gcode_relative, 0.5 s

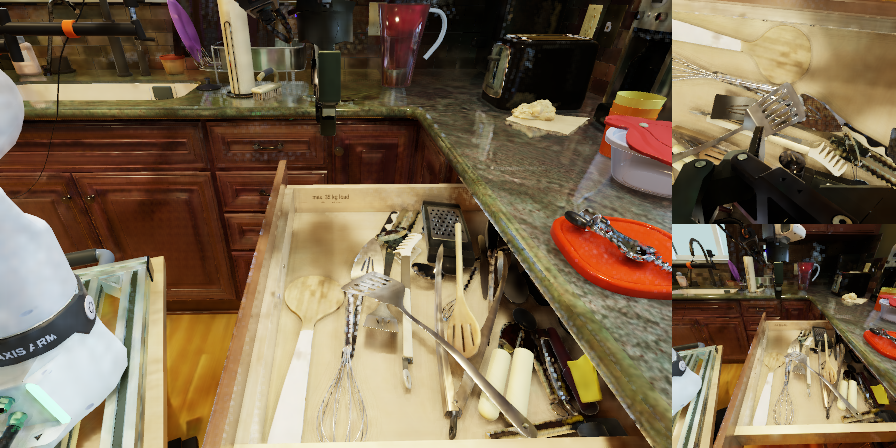R 394 96 118, -5 -10 -99, 27 96 -11, 89. Camera 217 -395 289, 31 78 -54, 93 -37 0

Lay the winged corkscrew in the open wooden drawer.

G91 G1 X73.1 Y-66.1 Z-7.8 A1.4 B-0.9 C-17.2 S81.2
